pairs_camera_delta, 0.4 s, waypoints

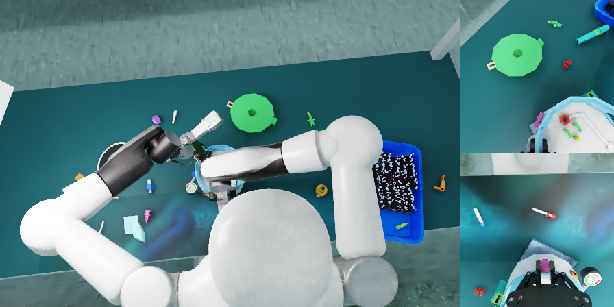R -22 154 1152, 2 40 92, -100 9 -2, 14. L -78 -7 1198, 43 3 90, 58 76 -30, 11. Camera 1260, -1 -36 -93

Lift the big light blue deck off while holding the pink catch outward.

R: position x=+0 y=+4 z=+0 rotation rx=-0.4 ry=-0.1 rz=-0.4 grip=-14 | L: position x=-1 y=-7 z=+0 rotation rx=-8.4 ry=+0.9 rz=-0.1 grip=-11
